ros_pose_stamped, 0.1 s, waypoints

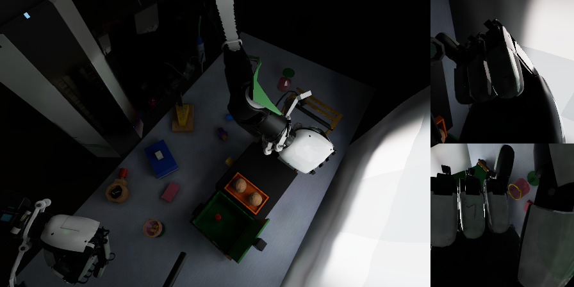R 394 -327 150, 25 -25 -94, -70 -71 0, 35, tips 39 98 68, 40 38 74, 23 74 8, 39 72 -5, 53 72 -17. L 598 225 154, 0 16 -99, 100 -2 0, 25, tips 31 -98 71, 31 -47 74, 19 -74 9, 32 -73 -5, 47 -73 -20. Camera 578 -108 717, -26 32 -91, 77 63 0
right_pose: {position: {x: 0.3938, y: -0.3274, z: 0.1496}, orientation: {x: 0.910, y: -0.375, z: 0.164, w: 0.068}}
right_gripper: {position: 0.0351}
right_thumb: {thumb_x: 0.0393, thumb_y: 0.0975, thumb_z: 0.0677}
right_index: {index_x: 0.0399, index_y: 0.0382, index_z: 0.0737}
right_middle: {middle_x: 0.0234, middle_y: 0.0737, middle_z: 0.0082}
right_ring: {ring_x: 0.0387, ring_y: 0.0718, ring_z: -0.0049}
right_little: {little_x: 0.0527, little_y: 0.0724, little_z: -0.0168}
left_pose: {position: {x: 0.5982, y: 0.2246, z: 0.1542}, orientation: {x: -0.711, y: -0.698, z: -0.058, w: 0.059}}
left_gripper: {position: 0.0254}
left_thumb: {thumb_x: 0.0306, thumb_y: -0.0982, thumb_z: 0.0710}
left_index: {index_x: 0.0309, index_y: -0.0468, index_z: 0.0735}
left_middle: {middle_x: 0.0195, middle_y: -0.0738, middle_z: 0.0089}
left_ring: {ring_x: 0.0320, ring_y: -0.0728, ring_z: -0.0048}
left_little: {little_x: 0.0473, little_y: -0.0727, little_z: -0.0200}

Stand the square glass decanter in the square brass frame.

right_pose: {position: {x: 0.3934, y: -0.3278, z: 0.1496}, orientation: {x: 0.909, y: -0.378, z: 0.161, w: 0.063}}
right_gripper: {position: 0.0399}
right_thumb: {thumb_x: 0.0394, thumb_y: 0.0959, thumb_z: 0.0674}
right_index: {index_x: 0.0399, index_y: 0.0390, index_z: 0.0735}
left_pose: {position: {x: 0.6009, y: 0.2263, z: 0.1506}, orientation: {x: -0.710, y: -0.698, z: -0.065, w: 0.058}}
left_gripper: {position: 0.0000}
left_thumb: {thumb_x: 0.0306, thumb_y: -0.0983, thumb_z: 0.0710}
left_index: {index_x: 0.0309, index_y: -0.0466, index_z: 0.0736}
